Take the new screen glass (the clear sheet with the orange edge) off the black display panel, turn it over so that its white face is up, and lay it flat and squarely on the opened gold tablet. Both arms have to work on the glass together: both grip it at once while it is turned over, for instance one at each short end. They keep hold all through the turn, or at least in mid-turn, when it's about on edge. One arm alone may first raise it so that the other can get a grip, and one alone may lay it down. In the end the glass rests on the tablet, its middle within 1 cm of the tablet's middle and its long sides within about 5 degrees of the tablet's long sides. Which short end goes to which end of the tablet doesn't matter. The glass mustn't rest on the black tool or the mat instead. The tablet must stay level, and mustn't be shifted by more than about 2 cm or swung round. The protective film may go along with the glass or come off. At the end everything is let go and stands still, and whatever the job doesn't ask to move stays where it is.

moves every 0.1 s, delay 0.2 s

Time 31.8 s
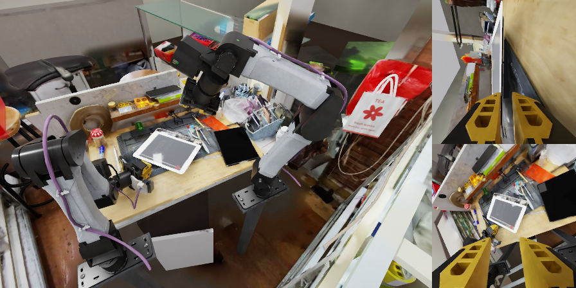C547 R483594378463581546591541500040 L438662372563529573491595470013

L509500495502503500500
L506502497
L502503498
L501503498
L501503498
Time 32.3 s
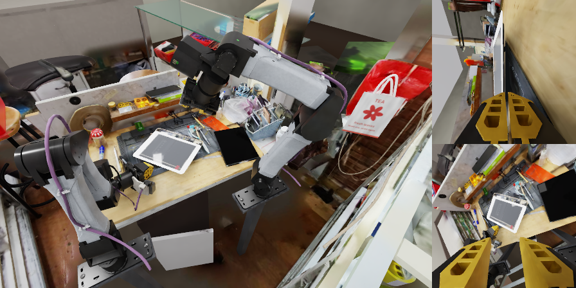C547 R483594378463581546591541500040 L440662371564527572489596474000

L502503497
L502503497
L501502498
L501502498
L501502498
L501502498
L501501499
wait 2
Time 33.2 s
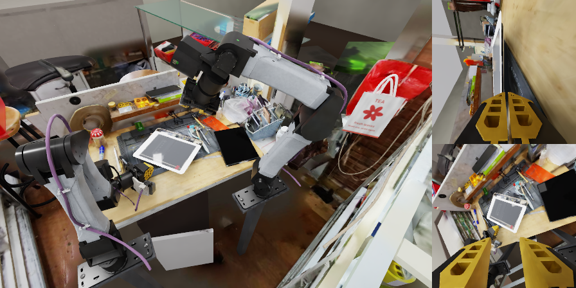C547 R483594378463581546591541500040 L440662371564527572490596473000

hold
hold
hold
hold
hold
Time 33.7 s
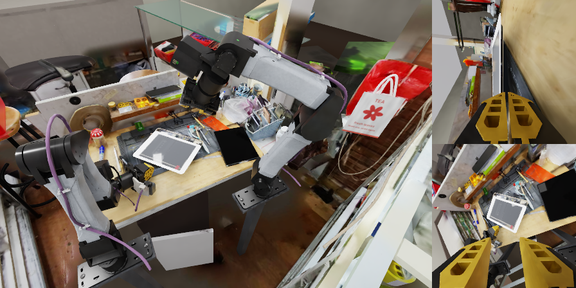C547 R483594378463581546591541500040 L440662371565527571490596472000

hold
L501498503
L503496504
L505496508
L505496512
L503495516
L500496519501497501500
L500498519500496501500
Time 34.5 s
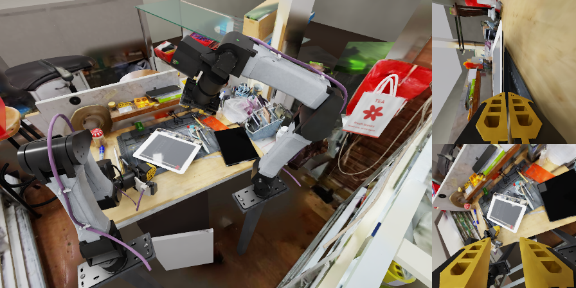C547 R483594378463581546591541500040 L443662372567526569490596473000

L500499519499496501500
L500500519499495501500
L500501519498495501500
L498502515498495500500
L496502512498495500500
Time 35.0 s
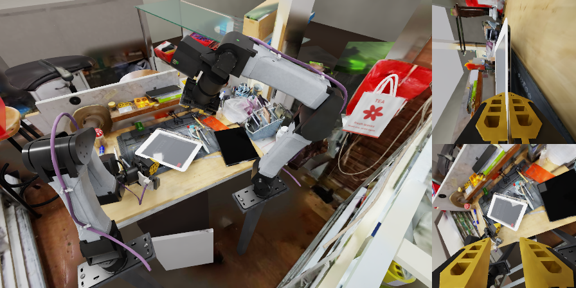C547 R483594378463581546591541500040 L445660376568526569489596475000

L495503509498495500500
L495503508499495501500
L493502504499495501500
L492501501499496501500
L489489490499496501500
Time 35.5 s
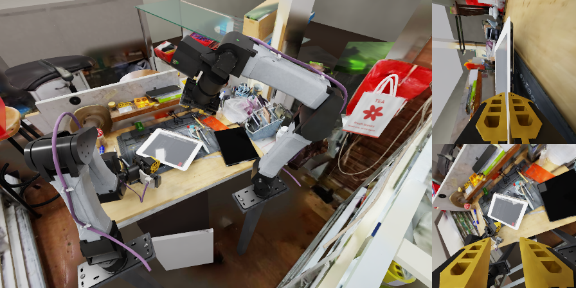C547 R483594378463581546591541500040 L445660378567526569490596474000

L486477480500497501500
L486461477
L490454479
L498473483
L501494486495503499500
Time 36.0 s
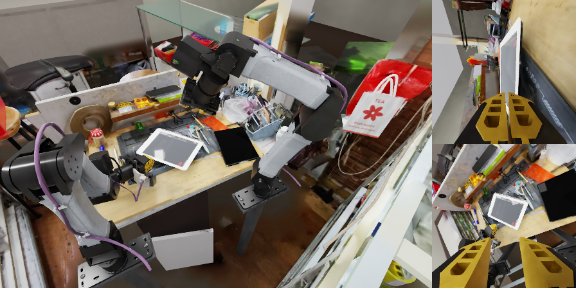C547 R483594378463581546591541500040 L441649374563525574489597477000

L502507491494502498500
L500504495497501499500
L499498498
L499497499
L499496499
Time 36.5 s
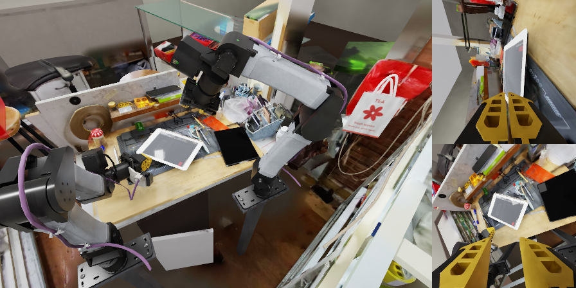C547 R483594378463581546591541500040 L441648370564528571491595471000

L499496500503501501500
L499496500
L500496501
L500496501
L500497501
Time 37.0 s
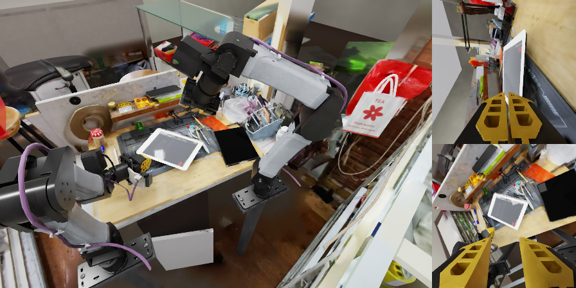C547 R483594378463581546591541500040 L441648370565528571490595471000

L500497501
L500498501
hold
hold
hold
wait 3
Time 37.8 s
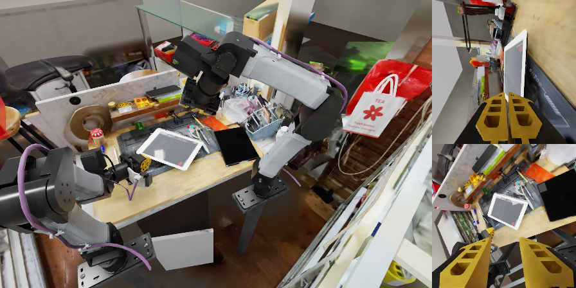C547 R483594378463581546591541500040 L441647370565527571490596473000

hold
hold
hold
hold
hold
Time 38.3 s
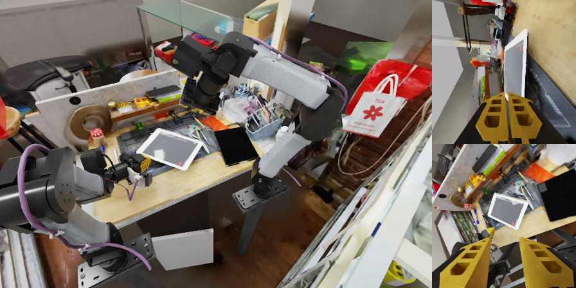C547 R483594378463581546591542500040 L441647370565527571490596473000

done
